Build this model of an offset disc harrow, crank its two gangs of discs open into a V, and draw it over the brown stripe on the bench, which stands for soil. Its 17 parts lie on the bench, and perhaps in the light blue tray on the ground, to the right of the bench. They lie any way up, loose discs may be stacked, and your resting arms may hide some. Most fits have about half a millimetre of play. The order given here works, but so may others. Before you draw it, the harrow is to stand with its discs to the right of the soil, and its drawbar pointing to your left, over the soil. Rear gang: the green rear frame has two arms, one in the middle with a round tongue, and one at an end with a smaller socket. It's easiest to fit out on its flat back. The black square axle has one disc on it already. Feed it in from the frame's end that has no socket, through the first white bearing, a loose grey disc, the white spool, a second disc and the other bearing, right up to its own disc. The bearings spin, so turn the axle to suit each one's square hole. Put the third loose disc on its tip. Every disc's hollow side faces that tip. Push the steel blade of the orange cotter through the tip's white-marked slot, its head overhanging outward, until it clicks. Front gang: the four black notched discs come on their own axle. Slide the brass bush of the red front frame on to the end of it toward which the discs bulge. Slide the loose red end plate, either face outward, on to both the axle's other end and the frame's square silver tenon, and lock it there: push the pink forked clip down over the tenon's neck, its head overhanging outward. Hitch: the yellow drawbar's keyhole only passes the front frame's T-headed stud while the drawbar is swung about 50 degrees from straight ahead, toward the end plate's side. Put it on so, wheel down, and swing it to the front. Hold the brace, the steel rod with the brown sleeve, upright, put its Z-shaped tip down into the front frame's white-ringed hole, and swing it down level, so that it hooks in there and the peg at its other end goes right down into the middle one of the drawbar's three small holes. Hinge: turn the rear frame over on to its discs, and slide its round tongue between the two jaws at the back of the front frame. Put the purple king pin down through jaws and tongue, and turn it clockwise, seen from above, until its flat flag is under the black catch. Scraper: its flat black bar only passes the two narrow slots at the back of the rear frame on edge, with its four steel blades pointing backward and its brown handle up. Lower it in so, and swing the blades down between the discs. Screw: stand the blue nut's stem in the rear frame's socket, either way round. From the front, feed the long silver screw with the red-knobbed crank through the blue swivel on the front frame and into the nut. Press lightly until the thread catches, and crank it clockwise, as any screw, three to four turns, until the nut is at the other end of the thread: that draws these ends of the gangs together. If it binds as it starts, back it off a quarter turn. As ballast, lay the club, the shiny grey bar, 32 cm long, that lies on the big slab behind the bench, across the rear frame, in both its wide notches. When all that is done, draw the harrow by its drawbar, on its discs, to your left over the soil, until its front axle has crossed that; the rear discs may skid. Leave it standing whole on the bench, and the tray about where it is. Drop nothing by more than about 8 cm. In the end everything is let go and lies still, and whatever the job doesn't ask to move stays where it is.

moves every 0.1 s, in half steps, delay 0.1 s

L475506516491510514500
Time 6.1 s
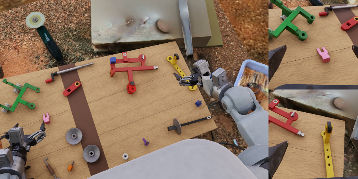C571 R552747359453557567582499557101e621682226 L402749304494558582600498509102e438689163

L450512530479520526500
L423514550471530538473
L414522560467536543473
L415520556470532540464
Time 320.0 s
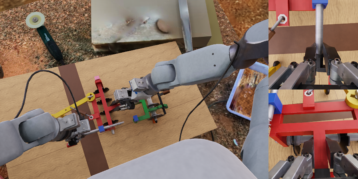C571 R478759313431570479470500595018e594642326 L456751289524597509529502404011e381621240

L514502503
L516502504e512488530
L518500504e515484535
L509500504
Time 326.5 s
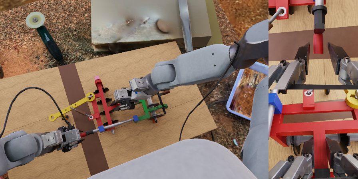C571 R478759313431570479470499595018e594642326 L453757289543586526529514405030e380618234

L504504501502500501470
L503500503502500501470
L504498501500502500481
L504498500500502500486
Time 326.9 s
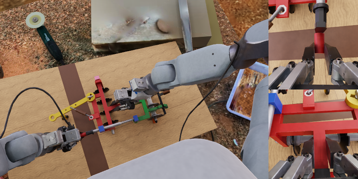C571 R478759313431570479470499595018e594642326 L453758289543586527529515405015e380619235

L504498501501500498486
L501498503501500498486
hold
hold
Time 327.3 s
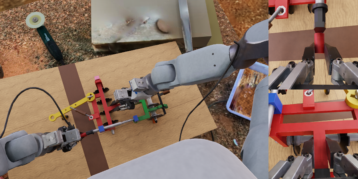C571 R478759313431570479470499595018e594642326 L453758289543586526529514405015e380619235

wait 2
L506500502
L507502503
L511502504
L509502504
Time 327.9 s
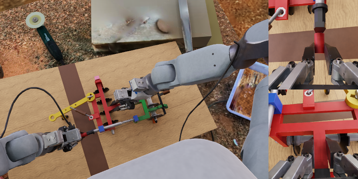C571 R478759313431570479470499595018e594642326 L454758289544586526529514405015e380619235

L511500504
L512500502
L512500502
L513500500
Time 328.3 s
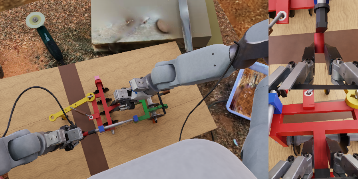C571 R478759313431570479470500595018e594642326 L455758290543586526529514405015e380619237

L508498514
L502494522
L498494523
L499490519
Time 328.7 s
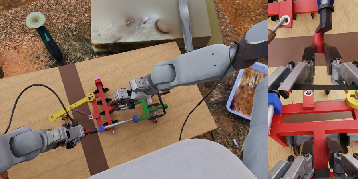C571 R478759313431570479470500595018e594642326 L456758293544586526529514405015e381619238

L499486519
L500478517
L501474513
L504482508
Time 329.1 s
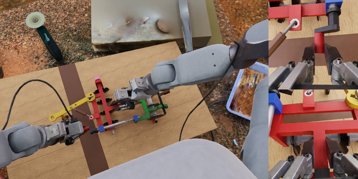C571 R478759313431570479470500595018e594642326 L456754295543586526529514405015e381618238

L503494503
L504498501e498506493
L504498501e498506493
L504498501
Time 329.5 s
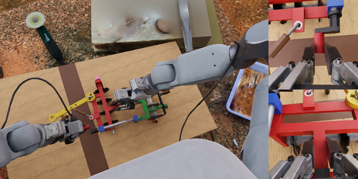C571 R478759313431570479470500595018e594642326 L456754295543586526529514405015e381617238

L503498503
L503498503
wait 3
L503486499
L502474494
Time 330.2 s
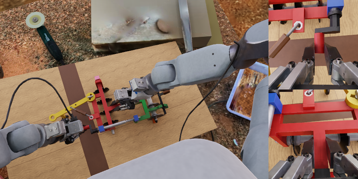C571 R478759313431570479470500595018e594642326 L456753296543586526529514405015e380617236

L507470486
L508474479
L511480472
L512486468
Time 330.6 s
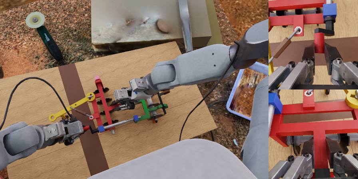C571 R478759313431570479470500595018e594642326 L457747293543586527529515405015e379615232

L513496466
L512502468
L510510467
L509516469e497516486
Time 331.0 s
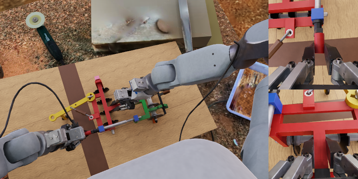C571 R478759313431570479470499595018e594642326 L459747288543586527529515406015e379615229

L507524475e498522495
L504528484
L500530496
L497532503
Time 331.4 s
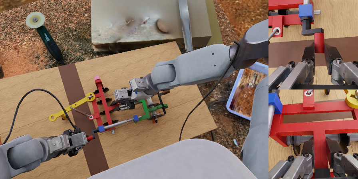C571 R478759314431570479470499595018e594642326 L460751285544586526529514405015e378618229

L495530513
L492528521
L489522528
L488516532
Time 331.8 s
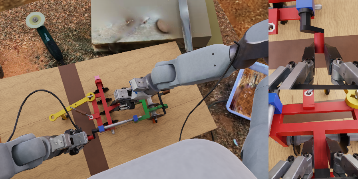C571 R478759314431570479470499595018e594642326 L459757287544586526529514405015e380621234

L489508534
L490502533
L492498521e501506498
L494492517e498502493
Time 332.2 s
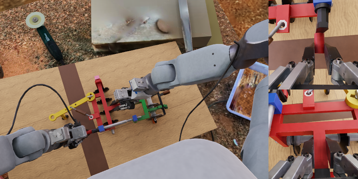C571 R478759314431570479470499596018e594642326 L458758292544586526529514405015e380622237

L493488519
L493480519
L494474517
L497482507
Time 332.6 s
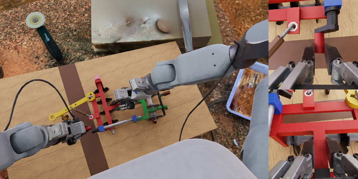C571 R478759314431570479470499596018e594642326 L457755295544586526529514405015e380621236

L499494502
hold
hold
L501486498
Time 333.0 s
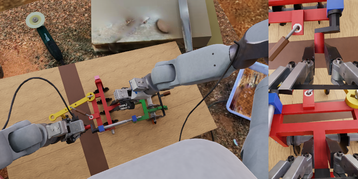C571 R478759314431570479470499596018e594642326 L457754296543586526529514405015e380620235

L501474496
L504470489
L505472481
L508478473
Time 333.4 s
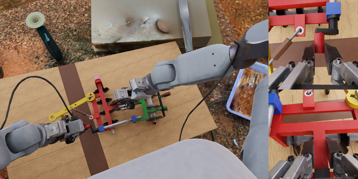C571 R478759314431570479470499595018e594642326 L457749295543586527529515405015e379618232

L509484469
L511492466
L511498464
L509506465
